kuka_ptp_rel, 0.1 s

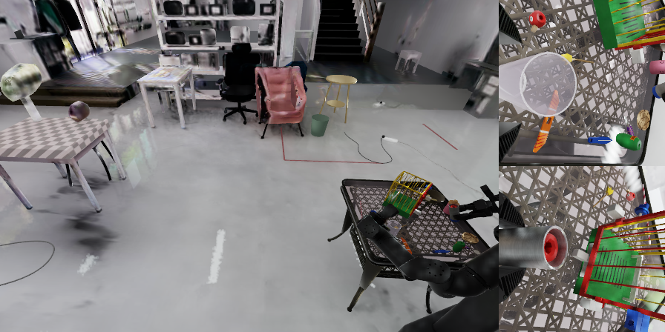R joints 11 -60 12 -139 -51 50 4, 347 -143 88, 45 56 -69, 75 -66 -6, 41. L joints -3 56 -11 -90 15 -4 -78, 365 277 63, -1 -77 -64, -100 0 1, 84. Camera -163 1197 1055, 77 -23 -59, -29 -96 0

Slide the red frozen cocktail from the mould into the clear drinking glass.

R: GRIP(0.0)
L: PTP_REL {A1 -0.10, A2 -0.30, A3 -0.30, A4 -0.04, A5 -0.27, A6 0.14, A7 0.22}
L: GRIP(83.2)
